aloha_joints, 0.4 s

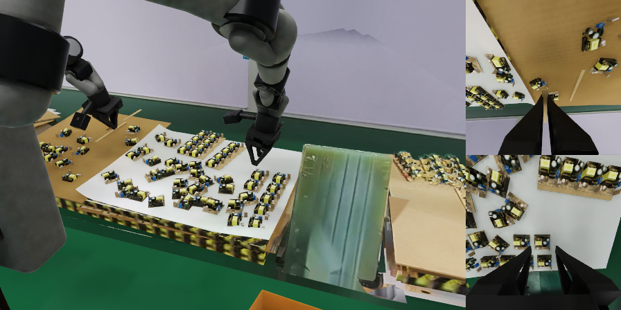R joints -60 50 -77 -70 11 7 -53, 462 -309 61, 2 18 -98, 100 -9 1, 42. L joints -63 37 -79 -79 -74 -36 -29, 497 153 76, 32 -5 -95, 16 99 1, 6. Camera -343 -499 522, 83 27 -48, 31 -95 0
[-1.106, 0.654, -1.372, -1.371, -1.294, -0.633, -0.507, 0.06, -1.040, 0.870, -1.342, -1.219, 0.197, 0.115, -0.920, 0.47]

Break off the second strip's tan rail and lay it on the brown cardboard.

[-1.080, 0.587, -1.325, -1.137, -1.407, -0.670, -0.334, 0.00, -1.136, 0.927, -1.367, -1.315, 0.238, 0.180, -0.980, 0.48]
